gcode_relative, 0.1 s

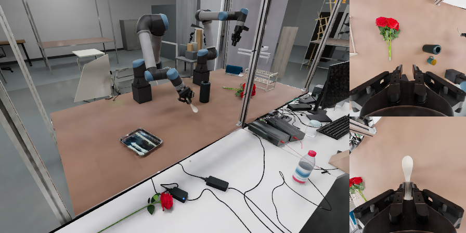R 558 -264 158, 10 49 -87, -24 -83 -50, 14. L 368 456 499, 1 -28 -96, 3 -96 28, 28. Camera 1535 -1110 777, -70 51 -51, 59 81 -1

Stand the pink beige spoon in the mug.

T1 G91 G1 X-24.4 Y30.5 Z6.3 A0.5 B4.5 C-0.7 S0.0
T2 G91 G1 X0.0 Y0.0 Z0.0 A0.0 B0.0 C0.0 S28.4
